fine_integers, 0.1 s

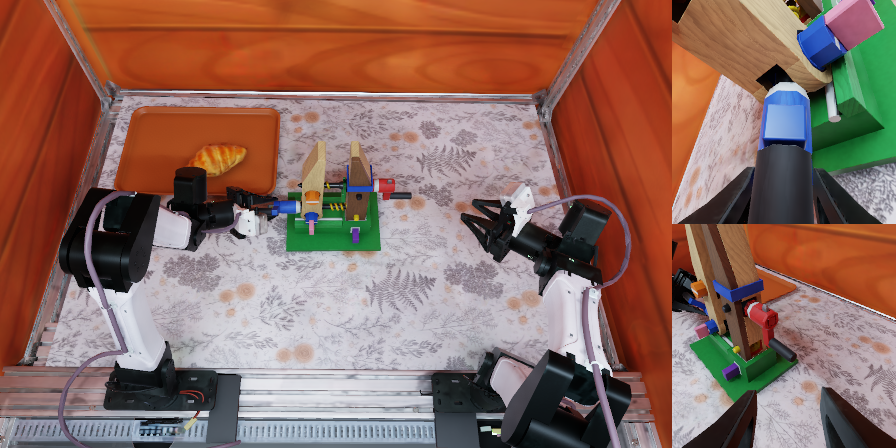R 288 -265 212, 65 72 -24, 75 -67 -1, 36. L 375 121 68, 36 -87 -34, -72 -3 -69, 29. Camera -146 5 957, 48 -2 -88, 0 -100 3
28824,-26535,21194,-19573,-8704,-15248,3647,37452,12085,6822,12989,-20346,16744,2891

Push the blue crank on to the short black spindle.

28818,-26528,21184,-19572,-8701,-15241,3702,37437,11913,6912,12858,-20377,16695,5260
